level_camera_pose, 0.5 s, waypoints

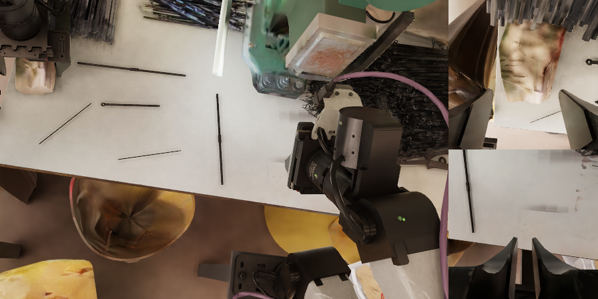R 269 595 155, -2 81 59, 100 -1 5, 17. L -161 669 309, -3 99 11, 100 2 8, 80. Camera 703, 23 94 26, 97 -24 0
R567649289498581559600499505017 L460667327497599511600502508080

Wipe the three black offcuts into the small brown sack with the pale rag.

R567649289498580559600499505018 L460675328498599512600501507081
